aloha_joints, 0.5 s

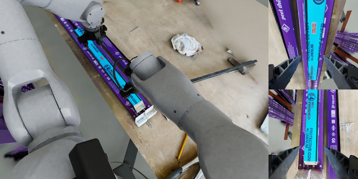R joints 11 -110 -22 -74 94 50 14, 261 292 90, -5 31 -95, 99 15 -1, 65. L joints 97 34 -46 -93 -22 -4 -44, 221 619 90, -3 24 -97, -99 -14 0, 65. Camera 103 -13 735, 23 42 -88, 87 -49 0
[1.689, 0.597, -0.811, -1.631, -0.381, -0.072, -0.762, 0.79, 0.187, -1.926, -0.376, -1.284, 1.638, 0.869, 0.252, 0.79]

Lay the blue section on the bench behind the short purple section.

[1.671, 0.607, -0.776, -1.640, -0.379, -0.083, -0.745, 0.78, 0.209, -1.944, -0.391, -1.286, 1.680, 0.857, 0.231, 0.77]
